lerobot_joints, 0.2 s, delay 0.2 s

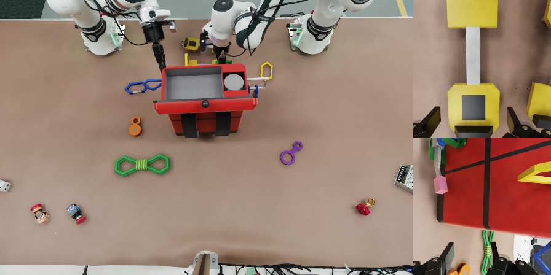R joints 90 -18 -24 -162 -101 133 50, 280 -163 202, 79 23 -57, 57 8 82, 54. L joints -62 17 -11 -142 12 159 7, 131 70 33, -1 0 -100, -100 1 1, 89. Camera 863 31 1039, -33 -2 -94, -1 100 -2
{"right_j1.pos": 90.1, "right_j2.pos": -17.9, "right_j3.pos": -23.8, "right_j4.pos": -161.6, "right_j5.pos": -101.0, "right_j6.pos": 133.0, "right_j7.pos": 49.8, "right_grip.pos": 60, "left_j1.pos": -61.8, "left_j2.pos": 17.1, "left_j3.pos": -11.3, "left_j4.pos": -141.7, "left_j5.pos": 12.0, "left_j6.pos": 158.8, "left_j7.pos": 7.2, "left_grip.pos": 99}

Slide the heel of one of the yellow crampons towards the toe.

{"right_j1.pos": 90.1, "right_j2.pos": -17.9, "right_j3.pos": -23.8, "right_j4.pos": -161.6, "right_j5.pos": -101.0, "right_j6.pos": 133.0, "right_j7.pos": 49.8, "right_grip.pos": 60, "left_j1.pos": -62.5, "left_j2.pos": 19.2, "left_j3.pos": -10.7, "left_j4.pos": -140.1, "left_j5.pos": 13.8, "left_j6.pos": 159.1, "left_j7.pos": 5.4, "left_grip.pos": 100}
